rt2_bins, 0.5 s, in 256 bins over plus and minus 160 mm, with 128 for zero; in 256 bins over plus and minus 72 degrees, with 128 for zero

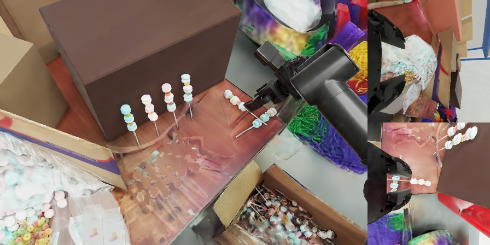R 523 -473 68, 37 18 -91, 45 -89 1, 40. L 263 434 265, 75 -32 -58, -40 -92 0, 82. Camera 142 -48 853, 43 -21 -88, -36 -93 4

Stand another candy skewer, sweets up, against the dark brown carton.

0 152 147 107 129 129 119 129 128 128 128 128 128 128 0
